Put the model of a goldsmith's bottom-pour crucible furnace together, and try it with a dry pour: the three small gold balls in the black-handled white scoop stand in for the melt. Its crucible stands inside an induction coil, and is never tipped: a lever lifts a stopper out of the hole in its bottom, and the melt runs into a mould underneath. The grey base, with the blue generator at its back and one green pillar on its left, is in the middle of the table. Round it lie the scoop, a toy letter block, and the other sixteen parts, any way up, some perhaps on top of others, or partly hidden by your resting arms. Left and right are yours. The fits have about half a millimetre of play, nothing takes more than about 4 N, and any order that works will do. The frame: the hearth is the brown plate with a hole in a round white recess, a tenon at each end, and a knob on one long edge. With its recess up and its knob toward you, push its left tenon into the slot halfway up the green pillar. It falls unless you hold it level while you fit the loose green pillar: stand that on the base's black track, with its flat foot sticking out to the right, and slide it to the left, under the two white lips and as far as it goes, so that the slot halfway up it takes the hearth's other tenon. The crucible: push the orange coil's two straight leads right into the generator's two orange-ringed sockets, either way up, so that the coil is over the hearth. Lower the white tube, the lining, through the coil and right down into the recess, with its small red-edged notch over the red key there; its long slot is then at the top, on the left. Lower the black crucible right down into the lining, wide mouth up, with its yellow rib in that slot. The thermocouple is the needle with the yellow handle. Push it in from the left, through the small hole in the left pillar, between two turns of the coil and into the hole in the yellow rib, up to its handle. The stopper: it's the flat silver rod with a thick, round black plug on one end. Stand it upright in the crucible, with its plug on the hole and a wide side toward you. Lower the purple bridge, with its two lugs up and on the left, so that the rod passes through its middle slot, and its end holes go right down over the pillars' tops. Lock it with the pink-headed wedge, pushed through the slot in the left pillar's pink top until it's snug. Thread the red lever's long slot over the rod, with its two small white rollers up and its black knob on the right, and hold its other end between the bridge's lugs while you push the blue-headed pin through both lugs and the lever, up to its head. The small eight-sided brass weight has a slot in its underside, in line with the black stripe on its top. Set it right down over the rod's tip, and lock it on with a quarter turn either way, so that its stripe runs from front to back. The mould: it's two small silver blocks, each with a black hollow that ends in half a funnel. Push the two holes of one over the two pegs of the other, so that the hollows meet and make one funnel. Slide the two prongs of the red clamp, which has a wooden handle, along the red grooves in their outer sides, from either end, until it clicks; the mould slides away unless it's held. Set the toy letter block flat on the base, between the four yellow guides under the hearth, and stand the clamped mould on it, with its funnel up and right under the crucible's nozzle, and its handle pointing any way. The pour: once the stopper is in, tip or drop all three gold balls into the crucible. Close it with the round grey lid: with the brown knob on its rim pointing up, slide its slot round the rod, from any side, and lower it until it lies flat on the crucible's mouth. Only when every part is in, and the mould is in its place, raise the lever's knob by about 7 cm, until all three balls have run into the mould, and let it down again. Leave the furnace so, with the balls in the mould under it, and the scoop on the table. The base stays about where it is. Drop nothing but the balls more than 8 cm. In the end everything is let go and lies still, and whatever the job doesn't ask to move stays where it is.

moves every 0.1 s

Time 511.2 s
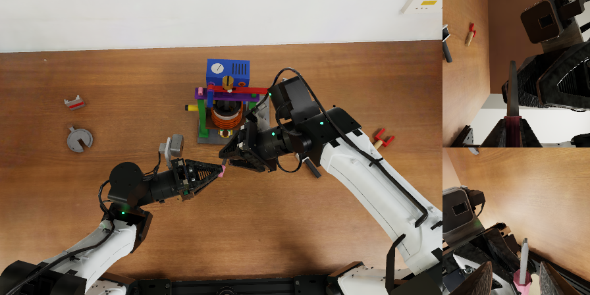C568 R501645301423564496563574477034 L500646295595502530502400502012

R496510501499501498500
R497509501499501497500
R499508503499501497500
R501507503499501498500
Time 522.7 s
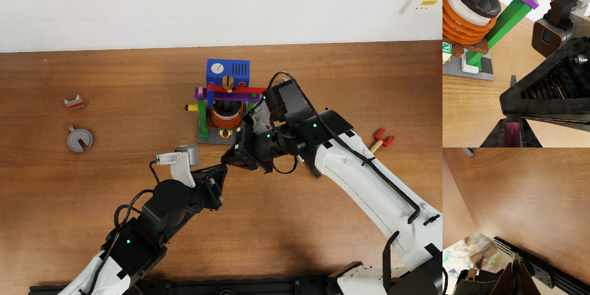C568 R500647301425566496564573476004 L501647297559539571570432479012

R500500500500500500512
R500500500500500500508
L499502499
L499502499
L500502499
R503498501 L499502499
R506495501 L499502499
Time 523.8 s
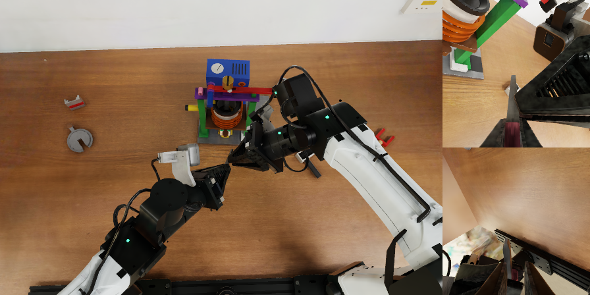C568 R505643300424564491564572474014 L503644296565534568563426477012

R522475512516496497500 L473487526496487482490
R516486513521494494500 L465490530495483481490
R503487514526490495500 L473491520495490479490
R500487515527489494500 L477493515494494478490
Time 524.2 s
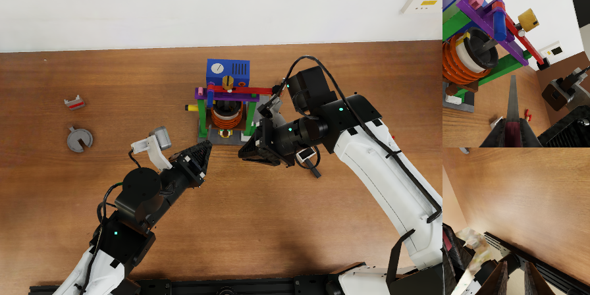C568 R510643302428569496569571486014 L492637307556520580549414487012

R498486516529489494500 L482497513492497478490
R495486515529488493500 L487501511492498477490
R495486514529488493500 L494511511490499477490
R496484514529489493500 L500518512488499477490
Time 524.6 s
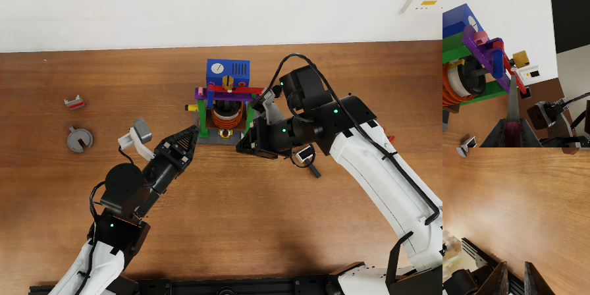C568 R509644306433574504574567511014 L487633313554507584528404491012

R496483515529489492500 L503524511486499478490
R496482513528489492500 L503525510486498478490
R496482514528489492500 L501522508488498482490
R496480515528489492500 L499521507489498485490
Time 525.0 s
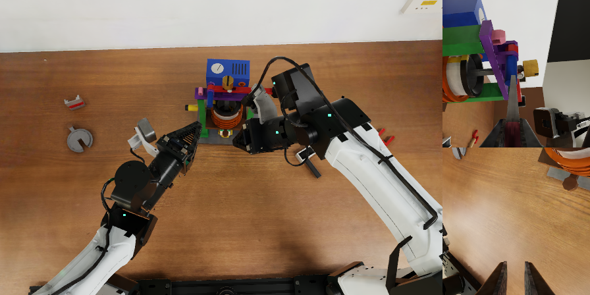C568 R507644310437577514576556534014 L488637317554503584507400500012

R496479514528489491500 L498515512492498491490
R495477514528489491500 L498512516494499495490
R495475515529490491500 L498507517496499497490
R495473516529490491500 L499497517
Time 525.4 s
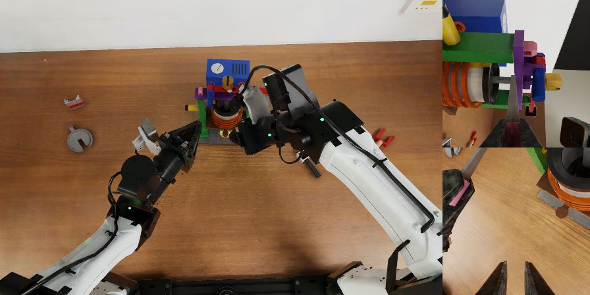C568 R505643314442578524575539553014 L487643321552508585502400508012

R495471515528491491500 L501490512
R496472514526492492500 L501491508
R497472512522494494500 L501492504
R498472510520495495500 L501493503
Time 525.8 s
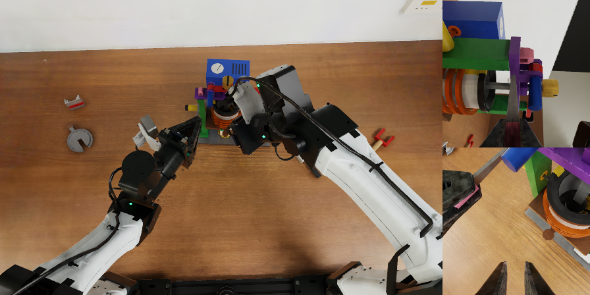C568 R504642317446577533572522566014 L487643323552507585501400508012

R498471509519495495500 L501493503
R497471509519495495500 L501494503
R497471507517496497500 L501495503
R497471507516497498500 L502497501
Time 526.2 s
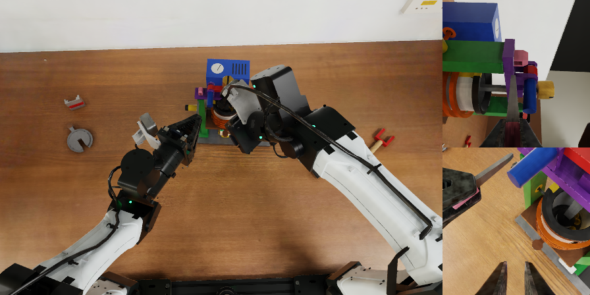C568 R503641319448576539569510572014 L487641324552506585500400506012

R497471506515497498500 L501498500
R498473504512498499500
R498475503510499500500
R498475503509500501500
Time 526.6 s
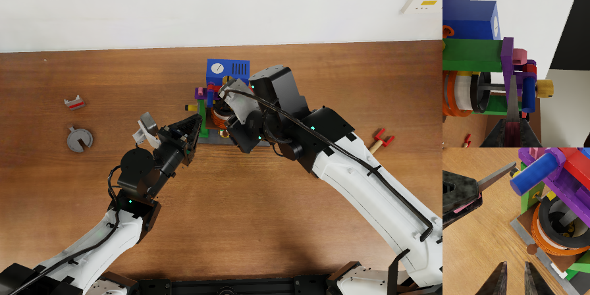C568 R503640320449575542567504574014 L488641324553505585500400506012

R498475502508500502500
R498475501507500502500
R498475501507501503500
R498477502506501503500
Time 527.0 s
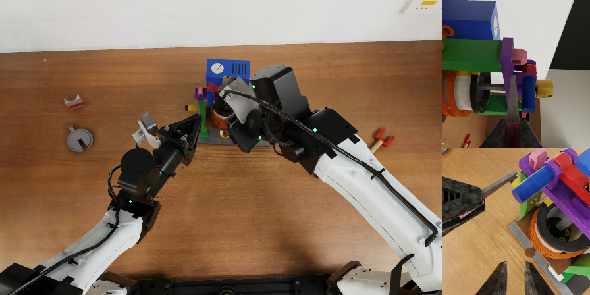C568 R502637320449573545567502574014 L488641324553505585500400506012

R499484502504501502500
R500494502
hold
R500502500
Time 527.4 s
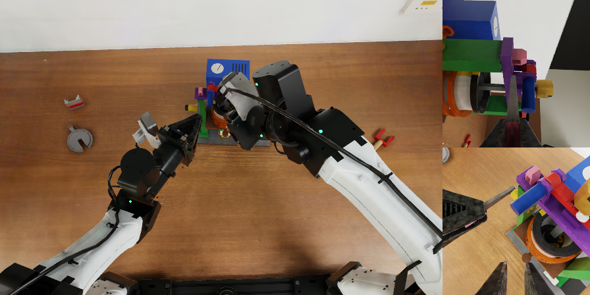C568 R502633320448571547567500574014 L488641324553505585500400506012

R499502500
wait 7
L501500502
L501500504
L501500506
L501502508
L502505508
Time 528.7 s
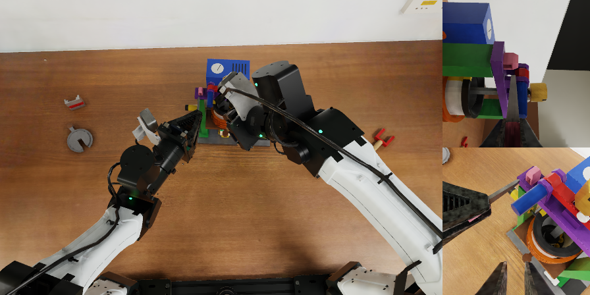C568 R502633320448571547567500574014 L488639326553504585500400505012

L502506507499501501490
L502506506
L502504504
L502504502
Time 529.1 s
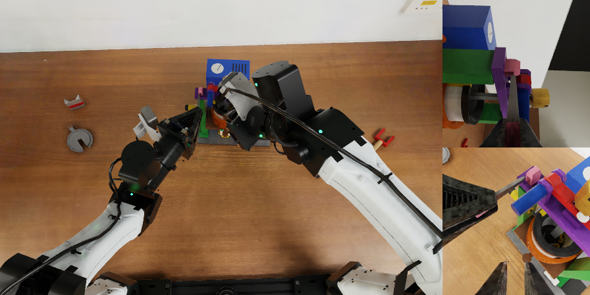C568 R502633320448571547567500574014 L488640327552504585500400505012

L502504501
L502505501
L502505501
L502505501
L501504500
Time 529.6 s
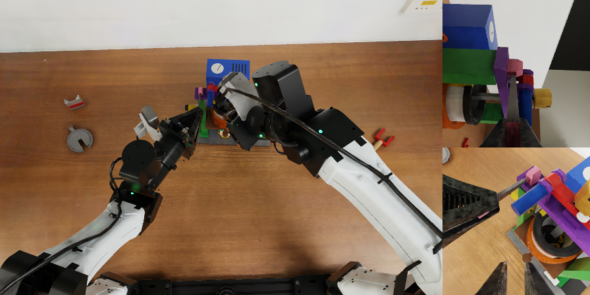C568 R502633320448571547567500574014 L488640328553505585500400506012

L501502500
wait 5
L500500502
L500500505
L500500507
